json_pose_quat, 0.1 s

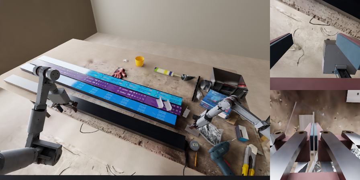R 515 -402 30, 12 16 -98, 80 -60 0, 2. L 533 410 192, 4 1 -100, 1 -100 -1, 78. Base. Camera 114 1 803, 71 0 -71, 0 -100 0
{"right": {"position": [0.515, -0.402, 0.030], "rotation": [0.044, -0.889, -0.446, -0.091], "gripper": 0.002}, "left": {"position": [0.533, 0.410, 0.192], "rotation": [0.007, -1.000, -0.007, -0.020], "gripper": 0.078}, "base": [0.000, 0.000, 0.000]}

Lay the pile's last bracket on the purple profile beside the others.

{"right": {"position": [0.513, -0.402, 0.031], "rotation": [0.043, -0.889, -0.448, -0.090], "gripper": 0.000}}
